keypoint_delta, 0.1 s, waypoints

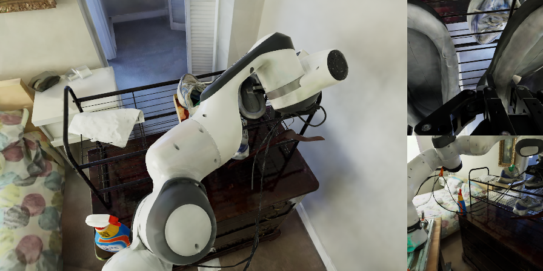R 194 625 647, -28 77 57, -95 -14 -28, 17. Camera 997, 1 81 59, 100 -1 0

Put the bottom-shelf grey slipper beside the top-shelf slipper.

R503509505488494503520500513
